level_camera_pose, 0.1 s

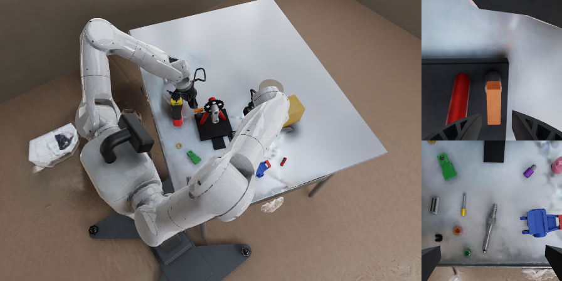R 127 865 498, -17 98 14, 95 12 30, 89. L -76 1076 832, 24 97 7, -24 -1 97, 35. Camera 1199, 0 86 51, 100 0 0
R532716374483598514595512530089 L481769458524597507476499597035

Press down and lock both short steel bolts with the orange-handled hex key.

R532716375483598514595512530089 L482769458525597507476499597036
